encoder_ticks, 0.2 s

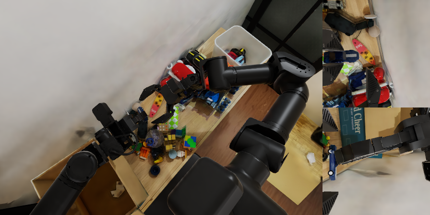R joints 22 -87 -19 -136 -70 19 27, 400 -109 229, 32 83 -46, 94 -33 7, 108. L joints 71 140 81 -116 168 21 45, 395 -91 236, 15 -59 -80, -32 -79 52, 23. Camera 168 32 966, 25 -27 -93, -74 -67 0
2294,1063,1829,500,1254,2269,2355,108,2854,3646,2971,728,3963,2282,2555,23

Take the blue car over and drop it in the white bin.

2295,1044,1839,503,1247,2251,2345,108,2857,3639,2977,721,3969,2278,2545,5
